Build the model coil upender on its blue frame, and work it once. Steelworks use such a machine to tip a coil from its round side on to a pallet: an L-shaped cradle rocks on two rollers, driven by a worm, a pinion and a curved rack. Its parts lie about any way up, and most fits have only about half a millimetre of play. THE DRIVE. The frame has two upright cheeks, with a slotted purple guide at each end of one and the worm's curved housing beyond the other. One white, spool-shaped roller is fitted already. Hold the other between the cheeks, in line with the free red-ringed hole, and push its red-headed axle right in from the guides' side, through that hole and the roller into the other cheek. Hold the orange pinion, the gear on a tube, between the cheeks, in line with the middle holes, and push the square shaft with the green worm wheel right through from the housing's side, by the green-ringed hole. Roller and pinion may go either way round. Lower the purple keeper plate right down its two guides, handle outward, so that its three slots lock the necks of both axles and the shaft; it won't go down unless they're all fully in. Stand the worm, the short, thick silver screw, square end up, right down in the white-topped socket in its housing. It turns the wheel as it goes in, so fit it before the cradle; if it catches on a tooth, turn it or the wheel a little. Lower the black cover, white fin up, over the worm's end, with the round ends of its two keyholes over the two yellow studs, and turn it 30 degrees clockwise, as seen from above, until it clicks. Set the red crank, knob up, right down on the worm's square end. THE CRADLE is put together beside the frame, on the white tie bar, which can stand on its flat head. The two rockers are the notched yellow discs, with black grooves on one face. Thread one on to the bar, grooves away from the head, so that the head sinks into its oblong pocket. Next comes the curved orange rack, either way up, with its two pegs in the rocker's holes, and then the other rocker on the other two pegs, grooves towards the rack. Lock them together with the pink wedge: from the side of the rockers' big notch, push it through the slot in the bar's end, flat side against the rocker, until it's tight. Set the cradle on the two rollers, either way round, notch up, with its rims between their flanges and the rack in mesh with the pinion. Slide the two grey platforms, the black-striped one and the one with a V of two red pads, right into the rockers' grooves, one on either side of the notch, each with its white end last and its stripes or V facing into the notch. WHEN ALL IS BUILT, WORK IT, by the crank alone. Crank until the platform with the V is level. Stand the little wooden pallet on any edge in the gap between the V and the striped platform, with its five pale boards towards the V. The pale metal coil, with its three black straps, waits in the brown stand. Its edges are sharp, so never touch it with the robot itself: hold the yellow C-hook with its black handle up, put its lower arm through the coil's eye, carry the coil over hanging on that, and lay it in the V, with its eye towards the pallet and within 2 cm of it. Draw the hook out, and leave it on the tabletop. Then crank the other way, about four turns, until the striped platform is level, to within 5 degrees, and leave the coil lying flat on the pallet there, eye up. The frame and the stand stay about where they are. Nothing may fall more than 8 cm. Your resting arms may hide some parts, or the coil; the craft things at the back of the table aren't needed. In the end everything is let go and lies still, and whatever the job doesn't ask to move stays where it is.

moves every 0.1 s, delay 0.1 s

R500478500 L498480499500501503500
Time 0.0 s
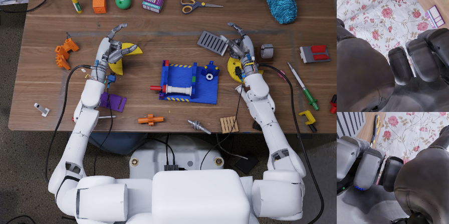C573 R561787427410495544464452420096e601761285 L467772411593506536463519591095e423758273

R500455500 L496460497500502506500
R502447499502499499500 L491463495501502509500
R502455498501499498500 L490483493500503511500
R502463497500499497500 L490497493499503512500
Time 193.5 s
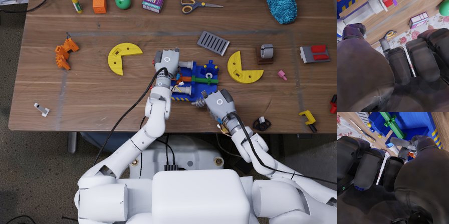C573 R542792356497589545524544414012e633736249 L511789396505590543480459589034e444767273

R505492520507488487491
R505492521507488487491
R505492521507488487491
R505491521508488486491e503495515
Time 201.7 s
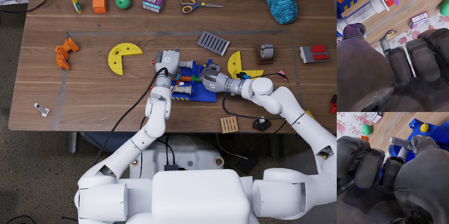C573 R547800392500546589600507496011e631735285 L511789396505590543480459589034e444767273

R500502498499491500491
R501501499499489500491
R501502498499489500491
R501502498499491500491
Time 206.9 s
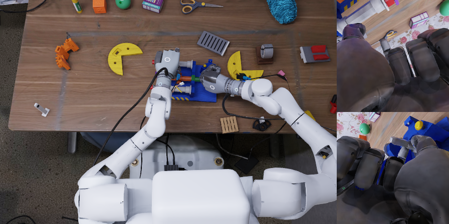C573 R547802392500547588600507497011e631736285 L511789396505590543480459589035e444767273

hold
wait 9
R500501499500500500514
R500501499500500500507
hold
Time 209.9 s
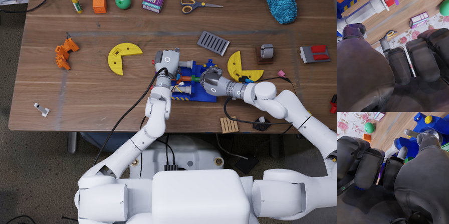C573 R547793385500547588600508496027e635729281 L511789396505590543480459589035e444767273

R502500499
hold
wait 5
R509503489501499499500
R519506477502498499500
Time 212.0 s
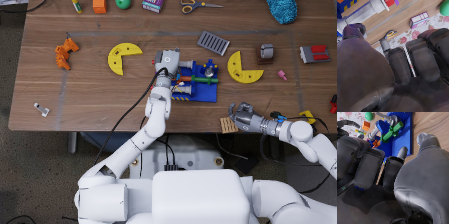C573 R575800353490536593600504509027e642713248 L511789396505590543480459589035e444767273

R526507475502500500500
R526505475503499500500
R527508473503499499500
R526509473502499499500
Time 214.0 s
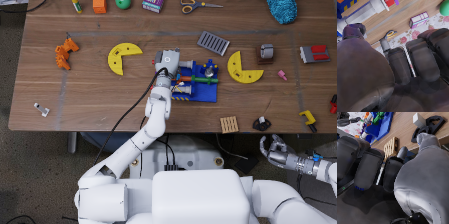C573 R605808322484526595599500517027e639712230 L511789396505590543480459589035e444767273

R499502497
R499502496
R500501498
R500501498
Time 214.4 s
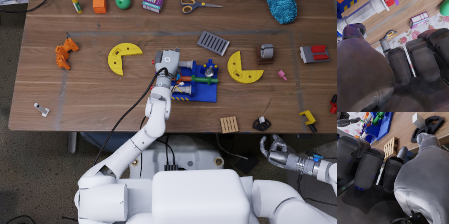C573 R605808322484527595599500517027e639711232 L511789396505590543480459589035e444767273

R500501498
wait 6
R497502515
R494504529
R496502525
R496502525501499499500
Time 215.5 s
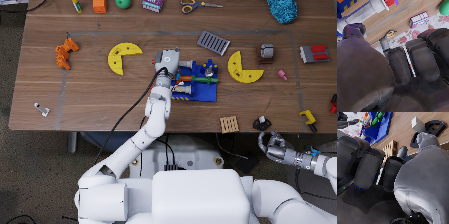C573 R604809328484527595599500517027e640713236 L511789396505590543480459589035e444767273

R495505530
R496502525
R497505520e498514508
R498511520e496519508
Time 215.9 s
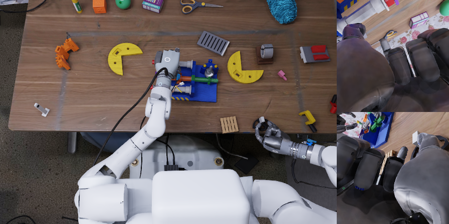C573 R602811337483526595598499518027e640716242 L511789396505590543480459589035e444767273

R498509519
R498508514
R499506505499500500490
R500502502499500500490
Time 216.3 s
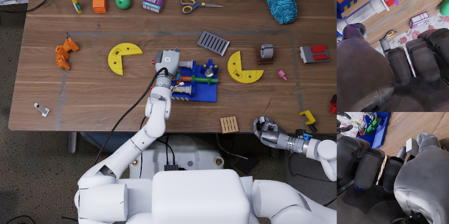C573 R601814342483527595598499518025e639722244 L511789396505590543480459589035e444767273

hold
hold
hold
hold
R500500500500500500482
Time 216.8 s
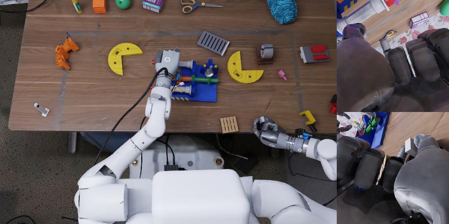C573 R601814343483527595598499518019e639722245 L511789396505590543480459589035e444767273

R500500500500500500482
R500500500500500500492
R500500500500500500492
R500501500500500500492
R500495500
R500489499
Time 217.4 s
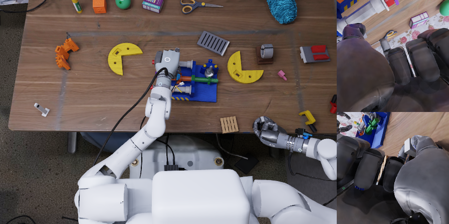C573 R601814343483527595598500518010e639722245 L511789396505590543480459589035e444767273

R500481500
R500477500
R500476500e501487487
R501476499e499490485
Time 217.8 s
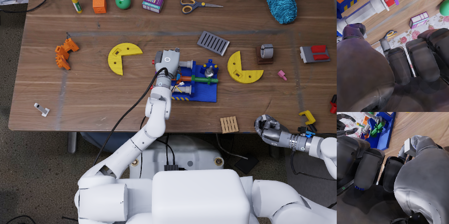C573 R600807343483527595598500518010e641716243 L511789396505590543480459589035e444767273

R501485500
R501494501
hold
hold
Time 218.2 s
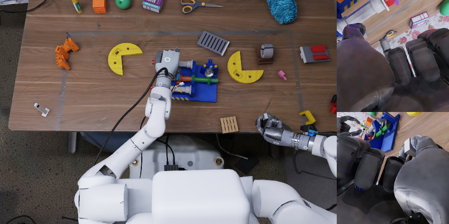C573 R601802343483527595598500518010e641713241 L511789396505590543480459589035e444767273

hold
R489485513
R478471525
R473467530
R475475526
R477481523e501502508
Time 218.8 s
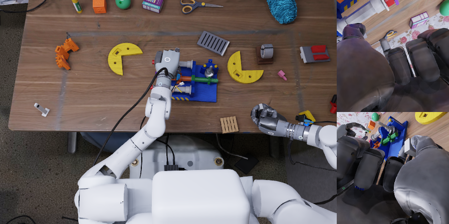C573 R593793351484528595599500517010e642711243 L511789396505590543480459589035e444767273

R476483525500500500492e501506510
R476482528
R475484527
R475488526
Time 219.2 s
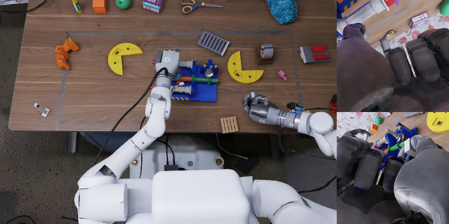C573 R584787361485528595599500516010e642711248 L511789396505590543480459589035e444767273

R474491526e501508523
R474491525e500510522
R474488528501500501492
R474488529
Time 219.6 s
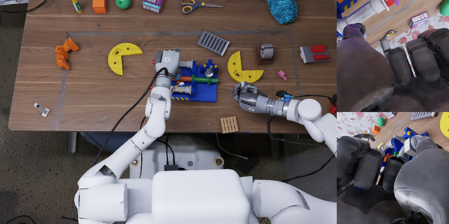C573 R574783371485528595599501516010e643712258 L511789396505590543480459589035e444767273

R475492527
R475494526e496527520
R474493529500500500492e491547514
R471488531
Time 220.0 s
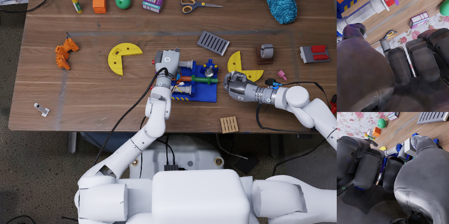C573 R565783381485530594599499516010e642715269 L511789396505590543480459589035e444767273

R472490532
R474497528
R478500523e484527522
R483499519
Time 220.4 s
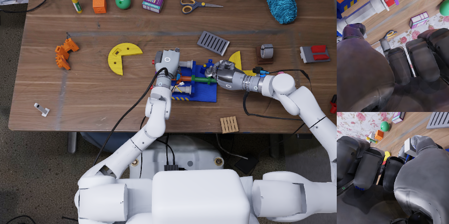C573 R555781390485529595599500515010e637728276 L511789396505590543480459589035e444767273

R487501515
R490503512
R491504509
R493504507
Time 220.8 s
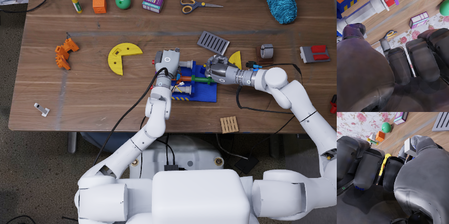C573 R549782397485528595599501516010e632735282 L511789396505590543480459589035e444767273

R494503506
R495504505
R495503505499500501493
R495504505
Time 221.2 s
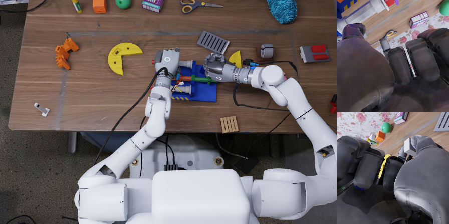C573 R547783399485529595599501516010e630737284 L511789396505590543480459589035e444767273

R496502504
R498501501
hold
hold
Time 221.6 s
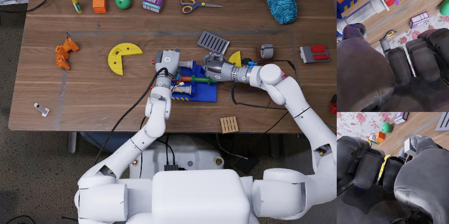C573 R546783400485529594599502516010e629738285 L511789396505590543480459589035e444767273

hold
R499502500502502499493
R499504500503503498493
R497503498
R497501499
hold
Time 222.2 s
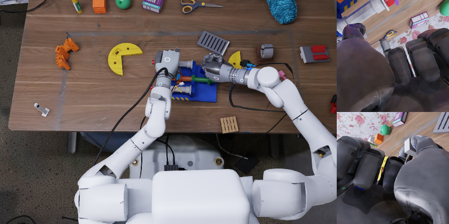C573 R546784400488527595599500513010e629739284 L511789396505590543480459589035e444767273

hold
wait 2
R500499501500501501493
R500498501
hold
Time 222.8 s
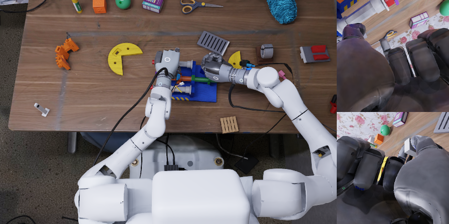C573 R546784400488527596599500512010e629739285 L511789396505590543480459589035e444767273

hold
hold
hold
hold
hold
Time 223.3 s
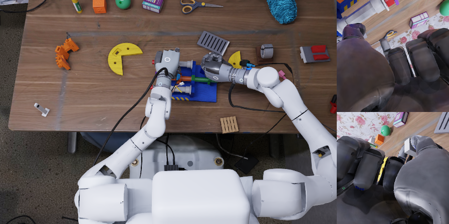C573 R546784400488527596599501512010e629739284 L511789396505590543480459589035e444767273

hold
R501503500
R501505499500500501493
R501507499
R500509499
R499510499
R499511498
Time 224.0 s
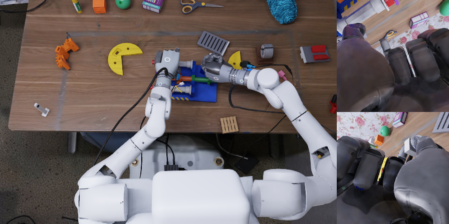C573 R546786400488527596599501512010e628740284 L511789396505590543480459589035e444767273

R499510498
R499510499
R499507499
R499507499
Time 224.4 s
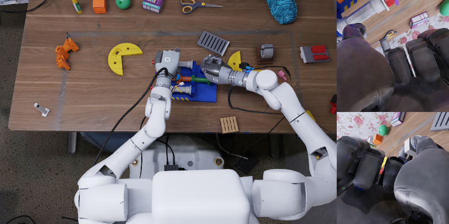C573 R546789400488527596599502512010e627741284 L511789396505590543480459589035e444767273

R499507499
R499508498
R499507499
R499505499
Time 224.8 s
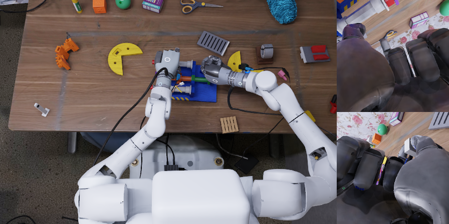C573 R546791400488527596599502512010e627742284 L511789396505590543480459589035e444767273

R499503499
hold
hold
hold
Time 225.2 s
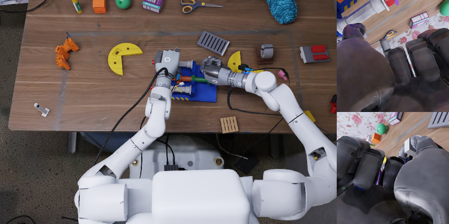C573 R546792400488527596599502512010e627742284 L511789396505590543480459589035e444767273

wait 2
R500500500498497501493
R500501500497493501493
R502499502498496501493
R502499503
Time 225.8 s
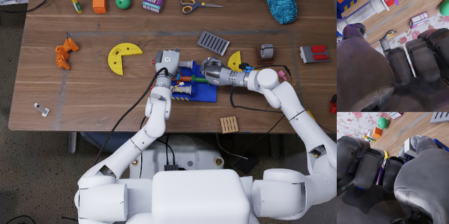C573 R546793400482529594598503518010e626741285 L511789396505590543480459589035e444767273

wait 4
R500502499
R500504499
R500505500
R500505500
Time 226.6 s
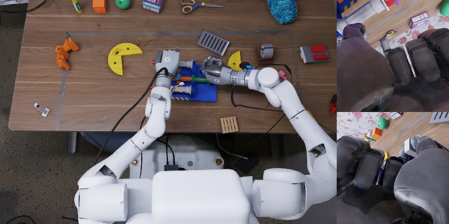C573 R546793400482530594598503518010e626741286 L511789396505590543480459589035e444767273

R500504500
R500504500
R500505499
R500505499
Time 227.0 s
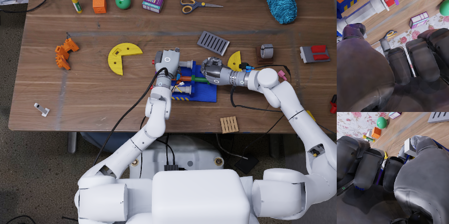C573 R546795400482530594598503518010e626742286 L511789396505590543480459589035e444767273

R500506499
R501507500
R501509500
R501509499
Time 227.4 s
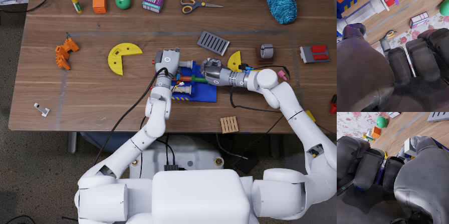C573 R545797400482530594598504518010e625743286 L511789396505590543480459589035e444767273

R501505500
R501503500
R501503499
R501503499
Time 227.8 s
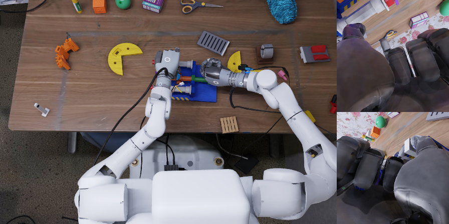C573 R545798400482529594598504518010e625743286 L511789396505590543480459589035e444767273

R501503499
R501503499
R501503499
R501503499
R501502499
R501502499
R501502499
R501502499
R501502499
R501502499500500499514
R501502499500500499511
R501502499500500500505
R500497501
R500497501
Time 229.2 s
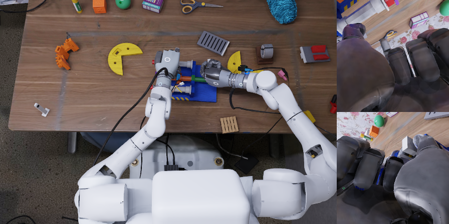C573 R546799400482530594598503518016e625743285 L511789396505590543480459589035e444767273

R500497501
R500497501502500501500
R500497500503500502500
R503497501503507501500
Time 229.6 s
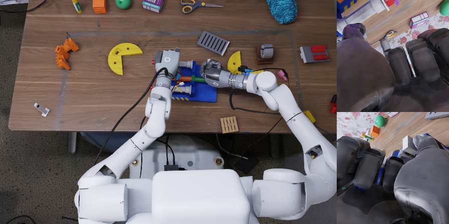C573 R545799399482528594598504518016e625744284 L511789396505590543480459589035e444767273

R505497502502514500500
R503498499500517500500
R504498499500518500500
R504498498500518501500
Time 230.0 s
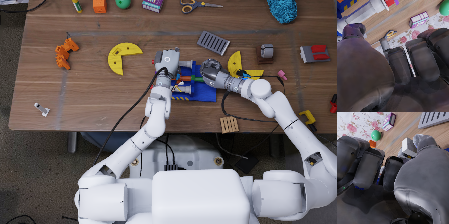C573 R548799400501526596600503498016e624746279 L511789396505590543480459589035e444767273

R503499497500517501500
R502499498500516500500
R503499498500516500500
R503499498500516501500
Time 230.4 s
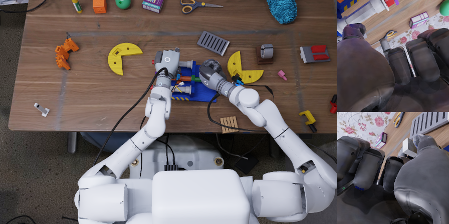C573 R549798400522526594597503476016e621751275 L511789396505590543480459589035e444767273

R503499498500515501500
R503499498500513500500e486511498
R504499498500512500500e487509500
R504500499500511499500
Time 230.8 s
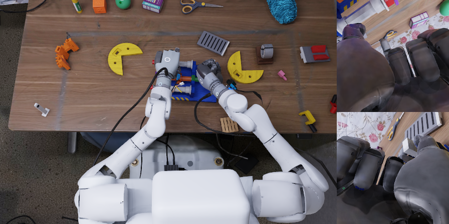C573 R550798399543526586589504455016e614757272 L511789396505590543480459589035e444767273

R505500499500511499500
R504500501500501499500
R502500502500492499500
R502498504501488500500
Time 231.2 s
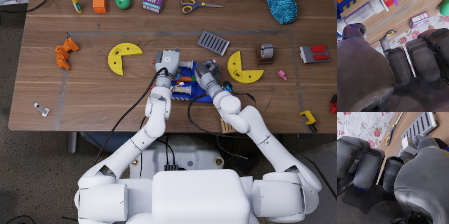C573 R550799398549527583585504448016e611760272 L511789396505590543480459589035e444767273

R501498504501488500500
R503498504500493499500
R503498503
R503498502
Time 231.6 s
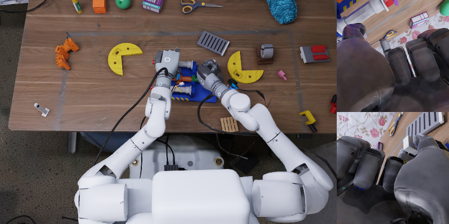C573 R549799399536526589592504462016e617755273 L511789396505590543480459589035e444767273

R502498502
R502498502
R502498502
R502498502
R502498502
R502498502
R501499501
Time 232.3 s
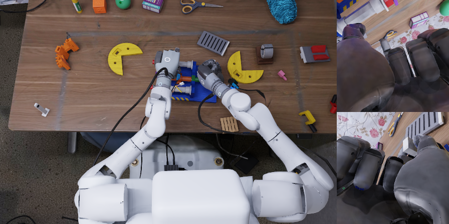C573 R550799399536526589592503462016e617754273 L511789396505590543480459589035e444767273

hold
hold
hold
R499499500501500501512
R499499500501500501512
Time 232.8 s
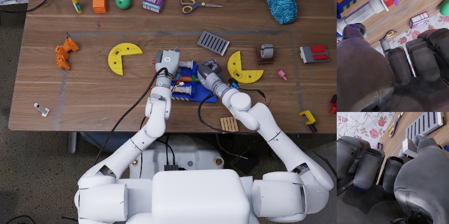C573 R550798399536526589592504462019e617754273 L511789396505590543480459589035e444767273

R500500500500500500505
hold
hold
hold
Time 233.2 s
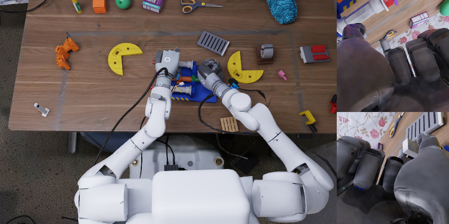C573 R550798399536526589592504461026e618754273 L511789396505590543480459589035e444767273

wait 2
R499492500
R499484500
R500469501
R501459501
R501470502
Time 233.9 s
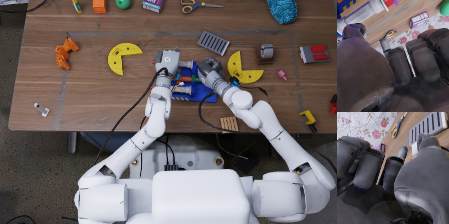C573 R550791399536527589592503461026e619753274 L511789396505590543480459589035e444767273

R501487503
hold
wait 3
R512503495501505506500
R524505491503511512500
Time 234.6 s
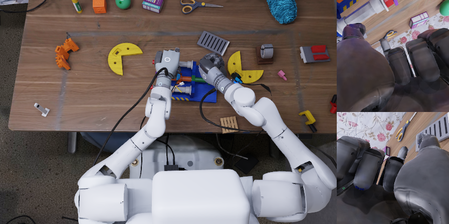C573 R551785399537526589592506461026e619753274 L511789396505590543480459589035e444767273

R532509488503513514500
R532510486503513514500
R532509487503513514500
R532510487503513514500
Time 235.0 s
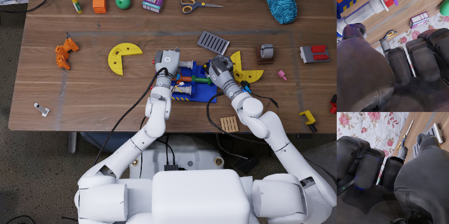C573 R562786396546529584581525447026e619755261 L511789396505590543480459589035e444767273

R532510487503513514500
R532509487503513514500
R531508488503513514500e490503476
R532508488503513515500e489503479
